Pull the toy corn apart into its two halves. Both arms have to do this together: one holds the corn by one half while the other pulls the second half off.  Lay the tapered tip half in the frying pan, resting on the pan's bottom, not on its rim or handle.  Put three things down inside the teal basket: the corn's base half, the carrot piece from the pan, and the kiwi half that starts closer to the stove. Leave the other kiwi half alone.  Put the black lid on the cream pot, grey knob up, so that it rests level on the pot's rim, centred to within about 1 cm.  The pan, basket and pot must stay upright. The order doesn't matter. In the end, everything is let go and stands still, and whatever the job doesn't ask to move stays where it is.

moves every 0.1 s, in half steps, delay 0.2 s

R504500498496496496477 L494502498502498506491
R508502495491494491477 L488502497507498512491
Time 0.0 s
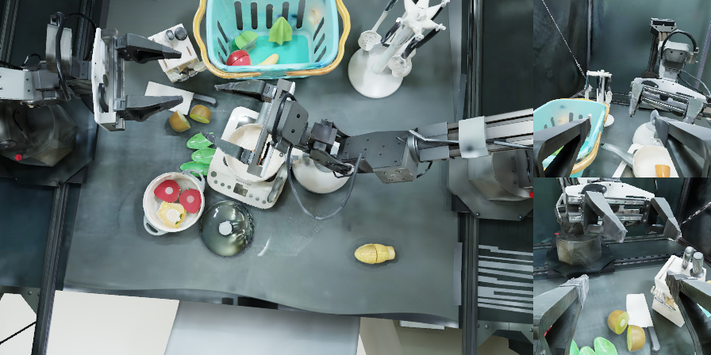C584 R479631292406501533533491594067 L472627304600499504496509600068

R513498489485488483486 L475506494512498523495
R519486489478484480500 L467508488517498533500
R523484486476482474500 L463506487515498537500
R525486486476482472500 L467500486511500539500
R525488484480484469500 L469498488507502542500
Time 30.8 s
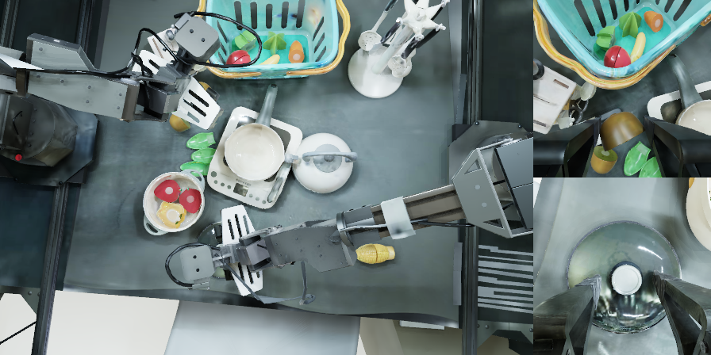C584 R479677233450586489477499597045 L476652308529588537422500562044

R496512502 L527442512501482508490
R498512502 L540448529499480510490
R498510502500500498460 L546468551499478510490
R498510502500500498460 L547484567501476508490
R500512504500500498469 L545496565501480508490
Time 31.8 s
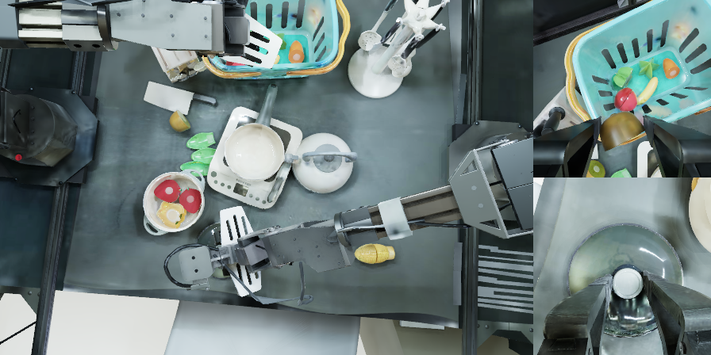C584 R479677232450586488477500597025 L491639325504591542407488536044

R500512506 L543498565500484506490
R502504506 L541496561500484504490
R502492506 L541494559500484504490
R504466506 L532494546500488502490
R504436504 L520492533500492502490
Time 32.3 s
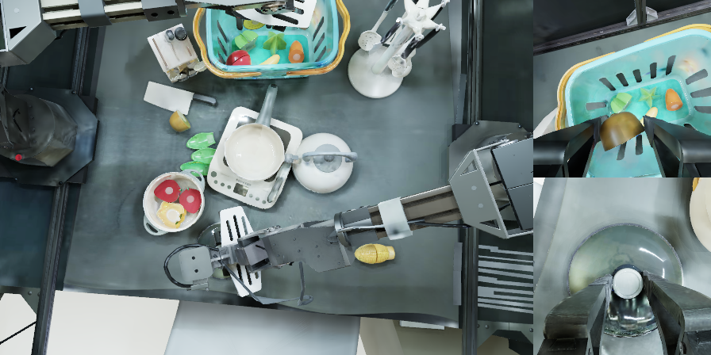C584 R479677232450586488476500597025 L500641339493591541404482523044

R500412504500504502490 L513488517
R494398502498504504490 L507486510
R494424500 L504486504
R489430515500504504490 L504486506
R482424527500508504490 L502486504
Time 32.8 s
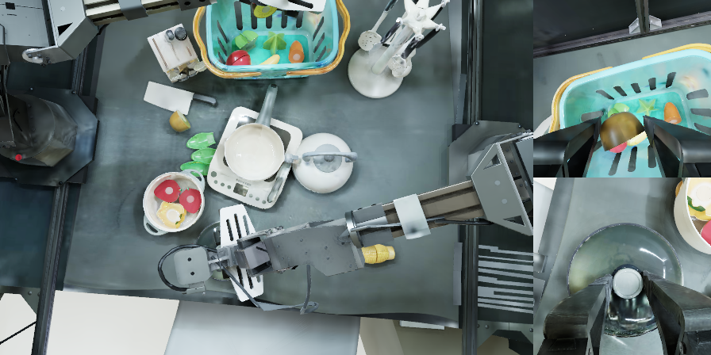C584 R480666233452587489478500598025 L503642344488591540404479518044

R484436527498508504490 L502486504
R476448548498508504490 L502486504
R467458571498510504490 L502486504
R469464569498510504490 L502486504
R469478569498508502490 L502486504
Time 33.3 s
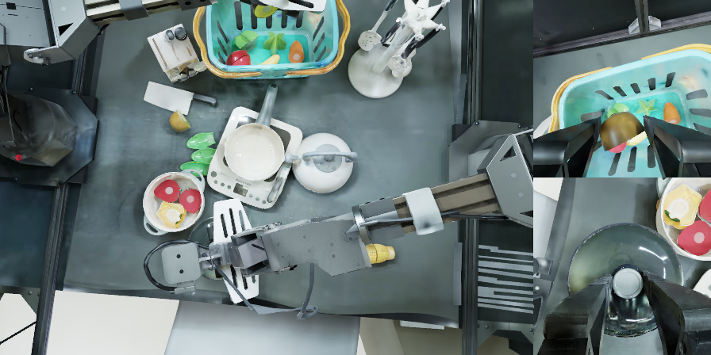C584 R478656237451587491481500598025 L504642344488591541404479518044

R472488560500506502490 L502486504
R474496558500506500490 L500488504
R481506546 L500492504
R483512543500506498490 L500492504
R485510537 L500492502
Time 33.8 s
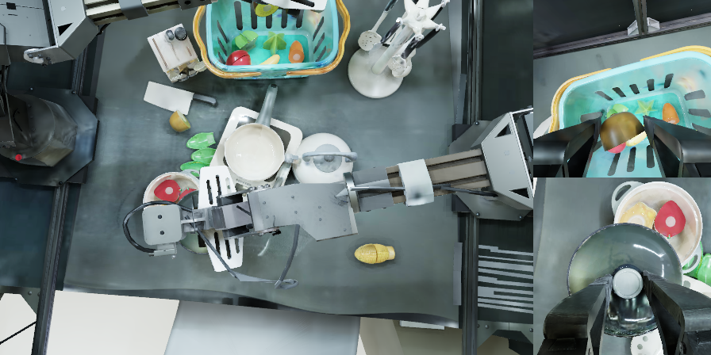C584 R473651249449586493485500599025 L504641344489591541404480518044

R484510533 L500494502
R486510529 L500494502
R488510529500504498490 L500494502
R490508527 L500494502
R492508527 L500492502
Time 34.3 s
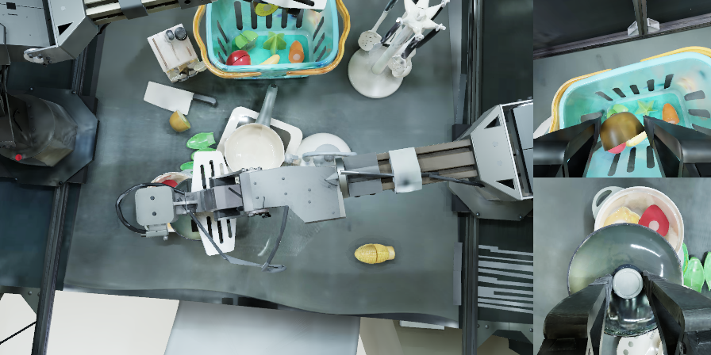C584 R470652254449586494487500599025 L504641344489591541404480518044

R492508527 L500494502
R492508525 L498494502
R493508519 L500494500
R495506514 L498494500
R495508512 L498496500
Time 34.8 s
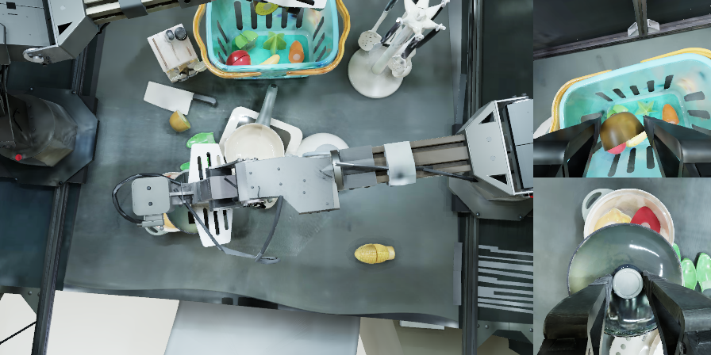C584 R469652257450586494488500599025 L504641345489591541404480518044

R495508510 L498496500
R497506512
R497502510 L500496498
R497502508 L498494500
R499504508 L498496500
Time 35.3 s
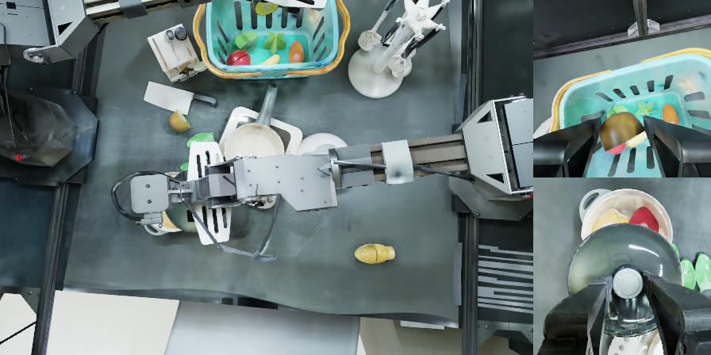C584 R469652257450586494488500599025 L504641345489591541404480518044

R499506508 L498494500
R497506508 L498496500
R499506508 L498494500
R499506508 L500496498
R499504508 L500496498
R499504508 L498496500
R499506508 L498496500
R499504508 L500496498
R499504508 L498494498
R499504508 L498494500
R499504508
R499506508 L498496500
R496504506 L498496500
R498504506 L498496500
R498504504 L498494500
R498504506 L498496500
R498504504
R490506505 L498514498
R482508505 L498532496
R472514506 L494560496
R466516505 L494576494
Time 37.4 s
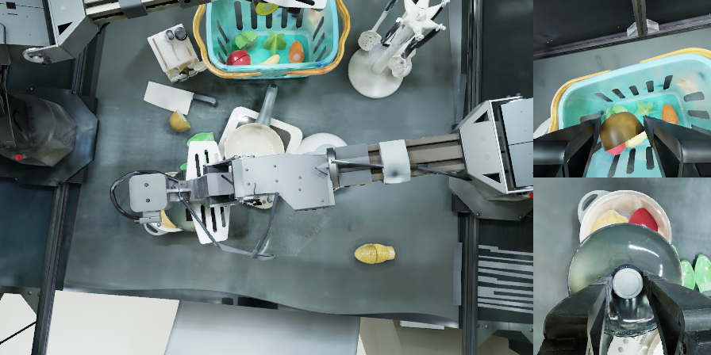C584 R468653257450586494488500599025 L504642345489591541404480519044

R464516505 L493578492
R464514505 L493580492
R466516505 L493582492
R468512506 L493578492
R476514506 L494572494
